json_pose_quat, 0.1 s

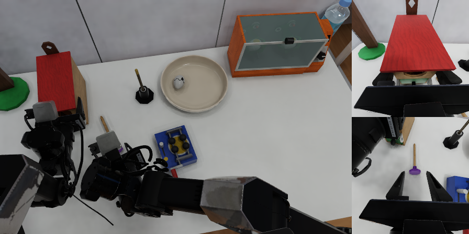R 315 162 62, 77 25 -59, 31 -95 0, 55. L 468 291 83, 98 3 -18, 3 -100 0, 85. Camera 82 49 673, 44 -8 -89, -18 -98 0
{"right": {"position": [0.315, 0.162, 0.062], "rotation": [0.073, -0.880, -0.139, -0.448], "gripper": 0.055}, "left": {"position": [0.468, 0.291, 0.083], "rotation": [0.009, -0.768, -0.011, -0.641], "gripper": 0.085}}

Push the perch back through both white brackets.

{"right": {"position": [0.324, 0.166, 0.039], "rotation": [0.075, -0.881, -0.138, -0.447], "gripper": 0.056}, "left": {"gripper": 0.050}}
